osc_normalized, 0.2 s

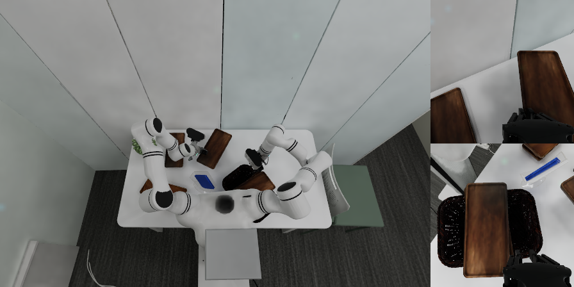R 249 -169 173, -11 18 -98, 86 52 0, 17. L 384 106 136, 44 -23 -86, -47 -88 0, 6. Camera -186 23 1305, 46 1 -89, -1 -100 -2

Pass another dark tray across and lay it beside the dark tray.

[-0.080, -0.033, -0.055, 0.000, 0.000, 0.000, 0.43, 0.027, 0.122, -0.084, 0.000, -0.006, 0.129, 1.00]
